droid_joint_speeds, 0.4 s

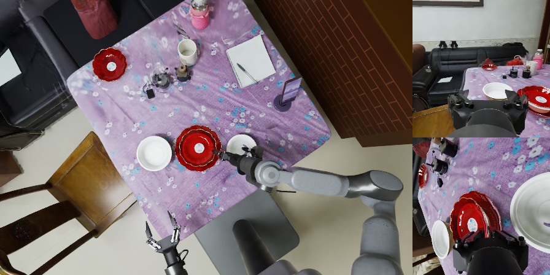R joints -39 41 -20 107 133 9 44, 510 -104 66, 56 35 -75, -55 -52 -66, 12. L joints 97 -74 -34 -129 -12 18 1, 420 215 200, 96 -13 -26, -14 -99 1, 89. Camera 502 -59 1148, 7 -5 -100, -55 -84 0

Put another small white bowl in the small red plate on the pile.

[-0.32, -0.56, 0.18, 0.42, 0.25, 0.06, -0.21, 0.85, 0.00, 0.00, 0.00, 0.00, 0.00, 0.00, 0.00, 0.00]
